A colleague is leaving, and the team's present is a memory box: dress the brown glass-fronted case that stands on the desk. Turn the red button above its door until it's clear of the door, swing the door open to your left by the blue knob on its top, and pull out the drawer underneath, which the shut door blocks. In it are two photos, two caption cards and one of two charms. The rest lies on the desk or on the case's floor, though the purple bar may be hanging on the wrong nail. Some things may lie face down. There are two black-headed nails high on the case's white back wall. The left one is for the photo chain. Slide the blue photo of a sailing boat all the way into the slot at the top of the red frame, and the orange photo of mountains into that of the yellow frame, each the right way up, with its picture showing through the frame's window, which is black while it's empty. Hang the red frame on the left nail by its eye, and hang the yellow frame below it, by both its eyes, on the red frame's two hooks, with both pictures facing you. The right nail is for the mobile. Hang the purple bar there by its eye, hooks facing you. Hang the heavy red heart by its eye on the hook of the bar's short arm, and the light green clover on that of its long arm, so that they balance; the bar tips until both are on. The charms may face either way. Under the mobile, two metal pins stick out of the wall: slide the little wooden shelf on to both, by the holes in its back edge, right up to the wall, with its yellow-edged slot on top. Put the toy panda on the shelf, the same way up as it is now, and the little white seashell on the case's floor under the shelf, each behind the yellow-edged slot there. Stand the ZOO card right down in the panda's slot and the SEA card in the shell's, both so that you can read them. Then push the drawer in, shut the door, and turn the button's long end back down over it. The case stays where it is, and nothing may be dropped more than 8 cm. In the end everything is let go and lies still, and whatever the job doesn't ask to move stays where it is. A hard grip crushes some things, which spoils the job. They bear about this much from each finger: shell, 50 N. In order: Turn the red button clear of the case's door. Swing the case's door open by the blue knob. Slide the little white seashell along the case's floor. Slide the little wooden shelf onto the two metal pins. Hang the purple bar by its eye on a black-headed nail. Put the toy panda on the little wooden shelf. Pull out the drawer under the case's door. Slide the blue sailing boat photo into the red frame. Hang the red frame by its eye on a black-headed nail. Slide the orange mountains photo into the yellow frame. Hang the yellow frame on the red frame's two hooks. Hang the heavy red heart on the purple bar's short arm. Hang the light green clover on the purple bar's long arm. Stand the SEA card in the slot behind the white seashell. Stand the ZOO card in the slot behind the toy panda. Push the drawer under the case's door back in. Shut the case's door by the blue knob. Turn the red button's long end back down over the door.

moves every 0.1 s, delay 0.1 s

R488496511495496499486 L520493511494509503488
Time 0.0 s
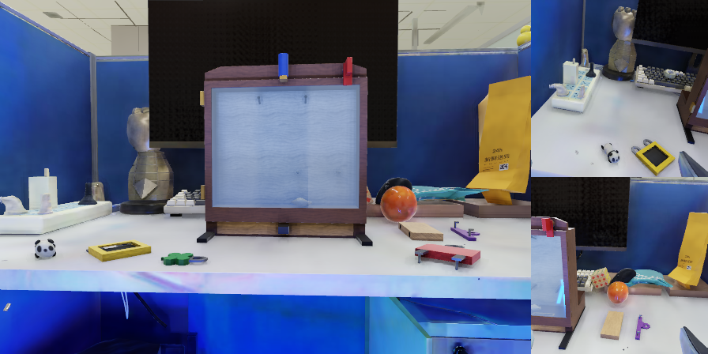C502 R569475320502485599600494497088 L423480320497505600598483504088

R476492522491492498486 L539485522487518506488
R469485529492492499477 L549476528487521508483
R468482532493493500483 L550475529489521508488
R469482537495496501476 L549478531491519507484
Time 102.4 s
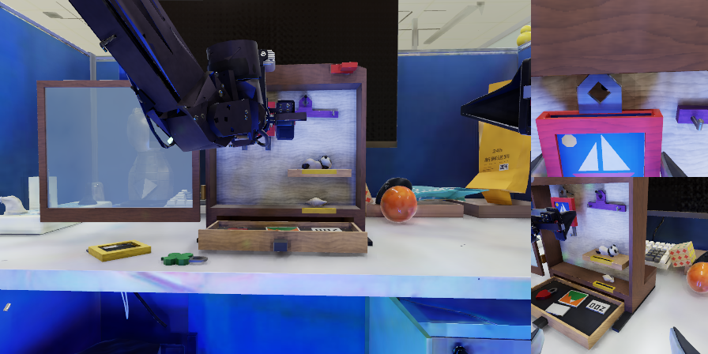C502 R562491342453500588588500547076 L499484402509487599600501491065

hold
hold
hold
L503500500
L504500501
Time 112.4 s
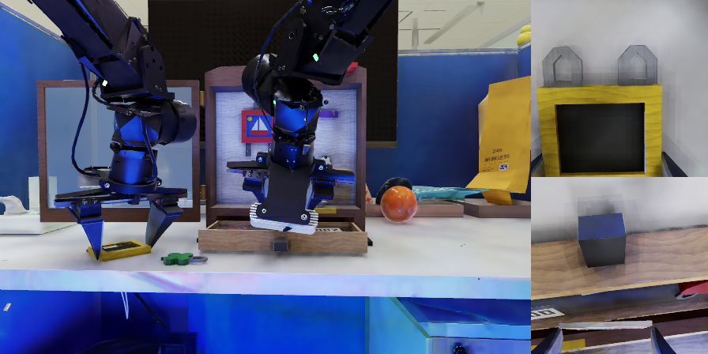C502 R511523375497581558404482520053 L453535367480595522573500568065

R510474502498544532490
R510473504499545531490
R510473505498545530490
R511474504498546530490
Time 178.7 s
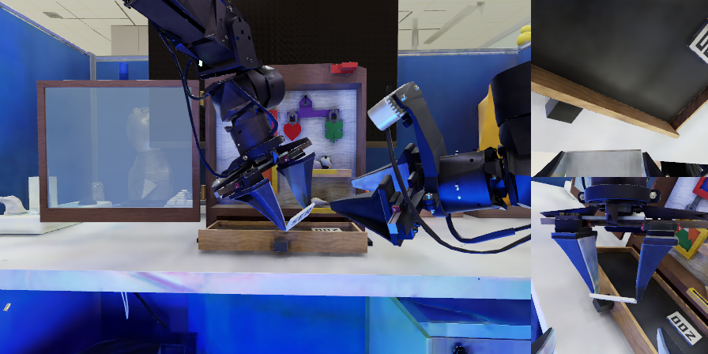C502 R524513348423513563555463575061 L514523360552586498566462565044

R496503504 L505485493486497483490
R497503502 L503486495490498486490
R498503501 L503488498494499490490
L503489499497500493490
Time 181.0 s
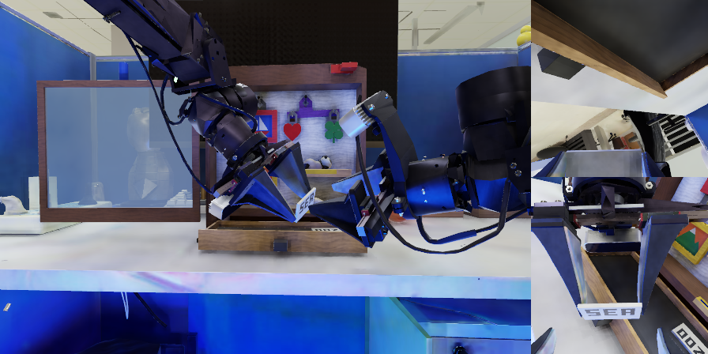C502 R519514352424515563555463575061 L516519357568571485556462574044

R493501506
R496501504
R496500504
R495499505
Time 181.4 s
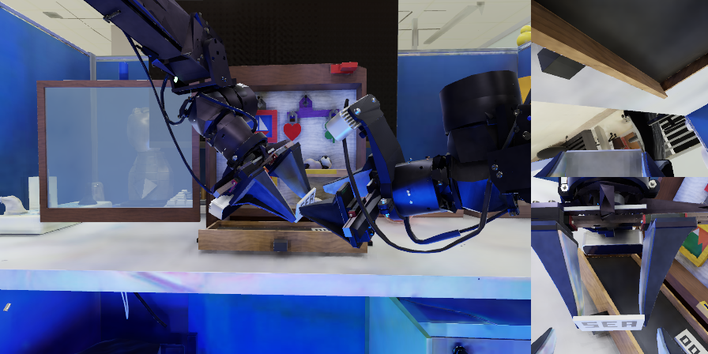C502 R517515354424515563555463575061 L516519357568572485556462574044

R494499506
R496500505
R498500503
hold
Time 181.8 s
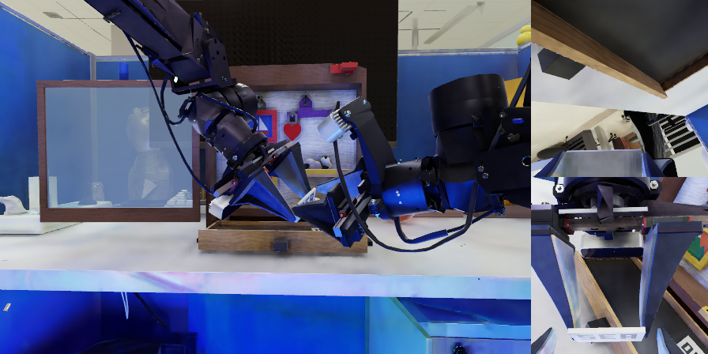C502 R516516355424516563555463575061 L515519357568572485556462574044

hold
hold
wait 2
R500499500500500500460
R500499500500500500460
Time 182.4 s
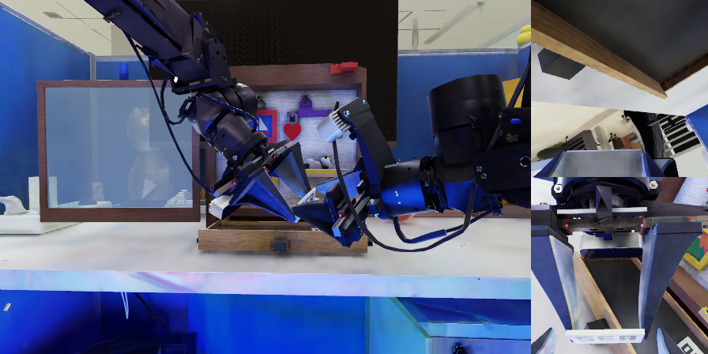C502 R515515355424515563555462575046 L515519357568572485556462574044

R500499500500500500460
R500499500500500500460
R500499500500500500460
R500499500500500500460
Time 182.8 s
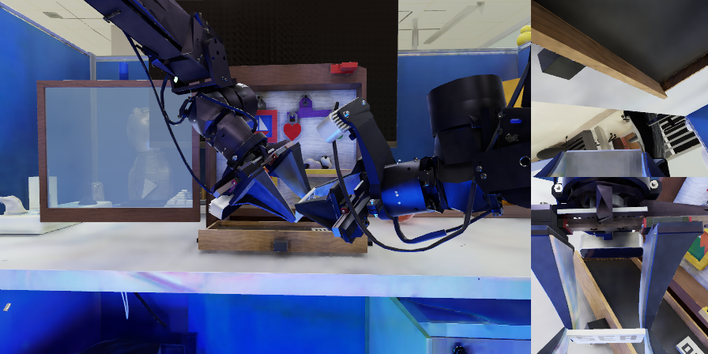C502 R515515355424516563555463575045 L515520357568572485556462574045

hold
hold
hold
hold
L500500500500500500514
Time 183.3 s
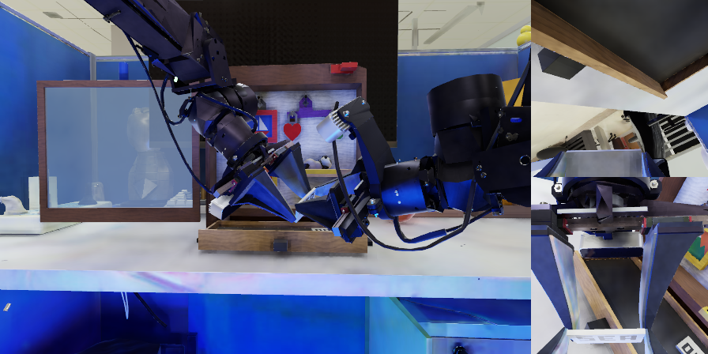C502 R515515355424516563555463575045 L515519357568572485555462574045

L500500500500500500512
L500500501500500500509
hold
hold
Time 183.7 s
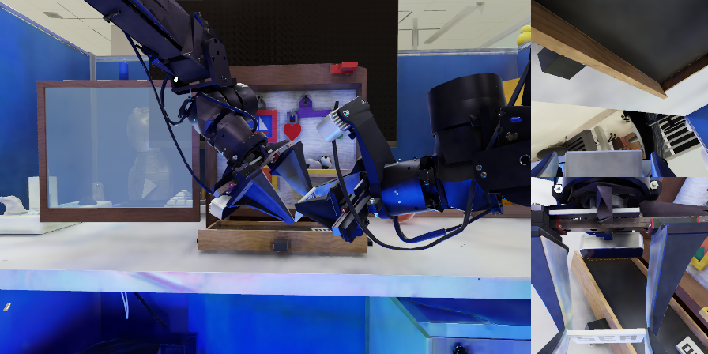C502 R515515355424516563555463575045 L516519358568572485555462574055

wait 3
L492493501
L484485503501500500500
L481481506514504495500
L481478509527509491500
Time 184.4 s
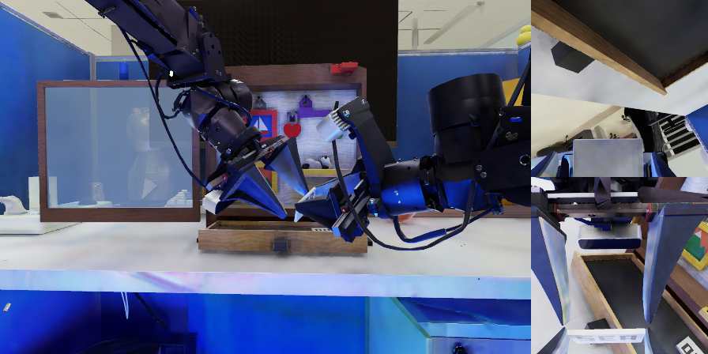C502 R515515355424516563555463575045 L511516358569572488556459573055

L482481510538512489500
L481484509544513489500
R500499506497502501490 L477486508548512491500
R500499512494504501490 L474486508550511493500
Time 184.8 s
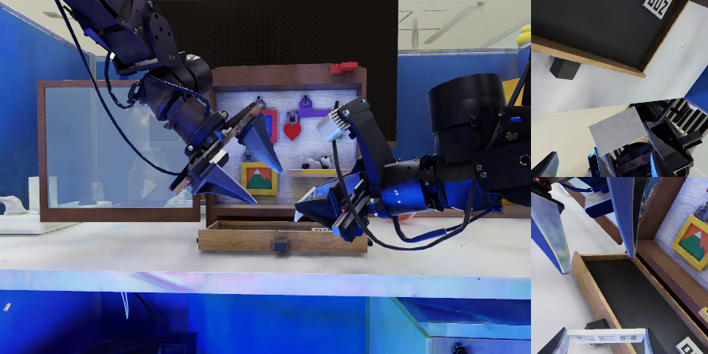C502 R515515356424515564555463575045 L502511359577563510556425535055

R502497532482514503490 L469487506552508496500
R504497549471523505490 L465488503553506498500
R509499556466532505490 L460487499555503502500
R513504553465537505490 L455487496556501504500
